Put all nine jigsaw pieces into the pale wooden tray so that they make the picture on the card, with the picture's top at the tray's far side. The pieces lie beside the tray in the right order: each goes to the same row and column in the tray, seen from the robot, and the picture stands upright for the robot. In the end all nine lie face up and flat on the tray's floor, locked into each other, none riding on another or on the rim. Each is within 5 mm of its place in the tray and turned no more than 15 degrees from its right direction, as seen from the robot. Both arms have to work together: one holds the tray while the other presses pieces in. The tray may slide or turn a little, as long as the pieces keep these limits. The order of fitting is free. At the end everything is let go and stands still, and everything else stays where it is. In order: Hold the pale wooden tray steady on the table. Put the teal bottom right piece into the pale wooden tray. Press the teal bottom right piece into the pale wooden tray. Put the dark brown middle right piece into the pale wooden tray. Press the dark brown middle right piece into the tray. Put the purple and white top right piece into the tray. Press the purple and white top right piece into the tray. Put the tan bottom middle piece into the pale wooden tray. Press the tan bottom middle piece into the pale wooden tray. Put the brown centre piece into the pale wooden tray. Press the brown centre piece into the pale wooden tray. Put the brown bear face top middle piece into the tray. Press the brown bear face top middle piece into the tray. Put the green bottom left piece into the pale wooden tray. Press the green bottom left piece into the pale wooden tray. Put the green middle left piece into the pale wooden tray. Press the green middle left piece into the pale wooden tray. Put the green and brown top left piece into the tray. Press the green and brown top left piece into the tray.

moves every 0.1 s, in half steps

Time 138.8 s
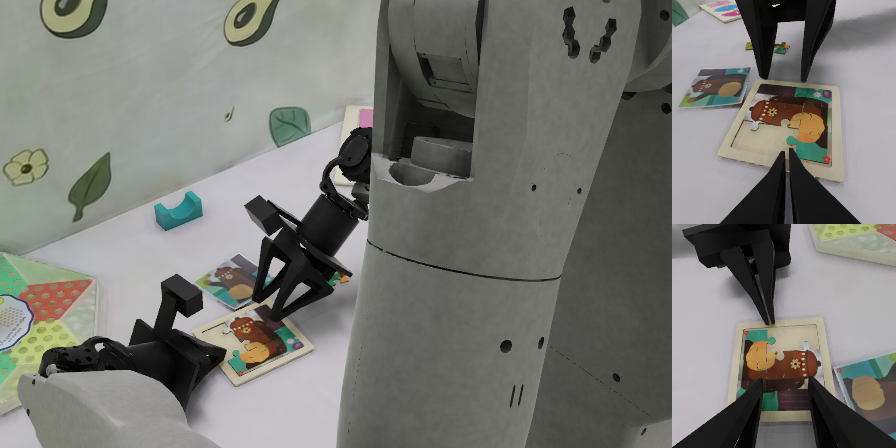C538 R479700471440568457447508585038e611668452 L467705456561545565573501431004e504659341

R543502560500508500500
R546504557500508500500
R542504546
R542506546498506499500
R544506550498506499500
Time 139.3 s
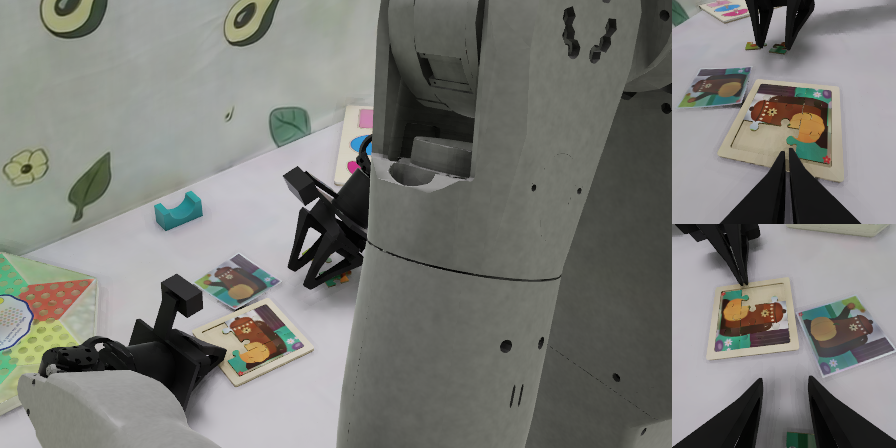C538 R489701486438568461453507588038e618667456 L467705456561545565573501431004e504659341

R542504549500506500500
R542508546500506500500
R537508539497506500500
R534510531
R528512523498504499500
